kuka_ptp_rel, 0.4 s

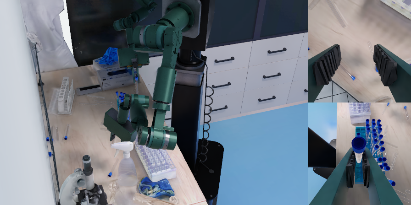R joints -57 82 31 -83 61 66 -50, 239 33 207, -26 57 -78, 91 42 1, 11. L joints 101 50 -43 -117 -7 63 43, 233 394 115, 24 -18 -95, -87 40 -29, 48. Torso joints 61. Base. Head 12 65. Camera -227 1655 1352, 18 -77 -61, -97 -23 0

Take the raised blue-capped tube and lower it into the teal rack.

R: PTP_REL {A1 -3.99, A2 1.25, A3 1.24, A4 7.58, A5 -0.27, A6 -3.22, A7 -8.83}
R: GRIP(0.0)
L: PTP_REL {A1 -8.80, A2 1.88, A3 -5.55, A4 12.73, A5 -23.04, A6 6.38, A7 -2.91}
L: GRIP(47.7)
SET_base({forward 0.0, left 0.0, turn_left -0.04})
